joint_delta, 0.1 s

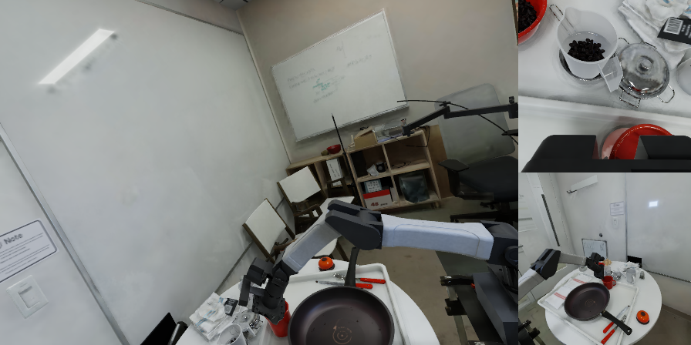R joints -1 162 130 -19 2 -16, 626 -25 79, 61 -5 -79, 18 -96 20, 7. Camera 212 572 709, 41 -89 -20, -88 -33 -35

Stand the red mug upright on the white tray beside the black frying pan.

R500496493515496509493
